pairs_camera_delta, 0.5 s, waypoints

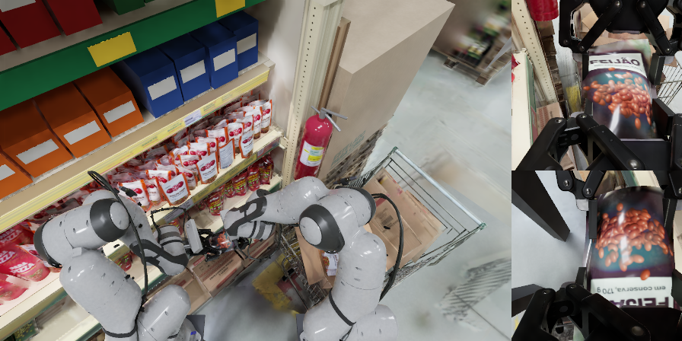R -106 308 1278, -41 64 65, -37 -77 52, 86. L -148 316 1264, 80 1 60, 38 76 -52, 69. Camera 1133, 1 -57 -82

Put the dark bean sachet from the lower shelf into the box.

R: position x=-5 y=+4 z=+6 rotation rx=-0.4 ry=+0.7 rz=+0.4 grip=-49 | L: position x=+0 y=+1 z=+0 rotation rx=+0.0 ry=+0.0 rz=+0.1 grip=-40
